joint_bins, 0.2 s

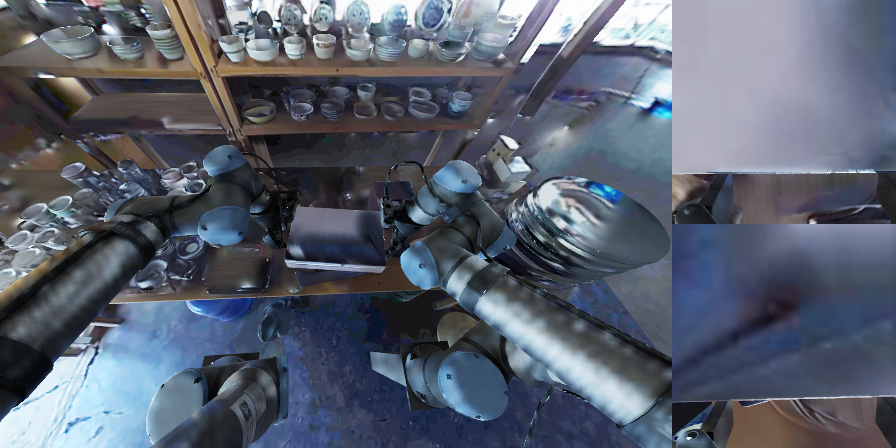R joints -62 -74 -131 -56 102 -55, 368 -190 180, 3 26 -97, 99 -11 0, 88. L joints -87 -82 -122 -68 75 99, 402 127 181, -3 -26 -97, -99 10 0, 88. Camera 81 6 760, 52 -6 -85, -5 -100 3

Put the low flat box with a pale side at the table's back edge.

128 128 129 127 128 128 255 128 128 129 127 128 128 255
